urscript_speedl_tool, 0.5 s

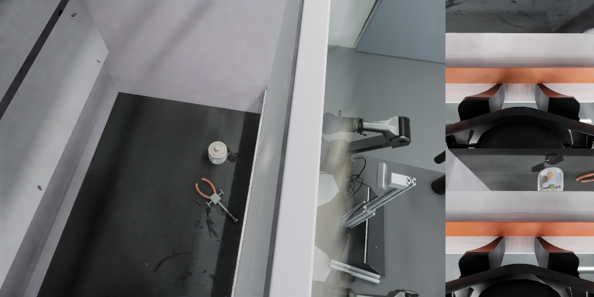R 191 1103 641, -94 30 17, -18 0 -98, 43. L 76 1103 58, -94 29 17, -18 0 -98, 41. Camera 1295, 0 90 43, 100 0 0

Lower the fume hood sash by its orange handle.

speedl(in_tool([-0.001, 0.000, 0.000, 0.01, -0.01, 0.01]), a=5) # right
rq_move(126) # right
speedl(in_tool([-0.004, 0.000, 0.000, 0.00, -0.01, 0.00]), a=5) # left
rq_move(135) # left
